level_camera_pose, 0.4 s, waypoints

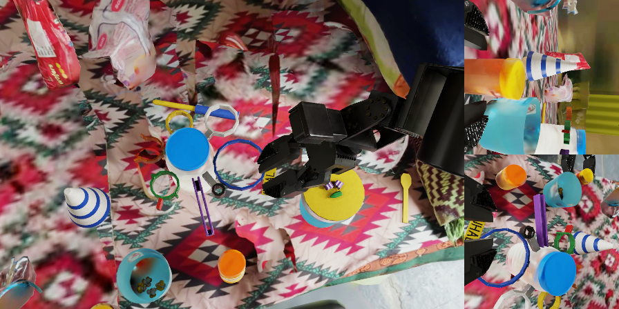R 61 695 219, -64 76 -12, -18 0 98, 21. L -235 837 -13, -15 14 98, 99 0 15, 66. Camera 865, 0 94 35, 100 0 0
R515674305436576488482500598021 L441709247485514598599500515066

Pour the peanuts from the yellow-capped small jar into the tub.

R515674305436576488482500598022 L441709248485514598599501515062
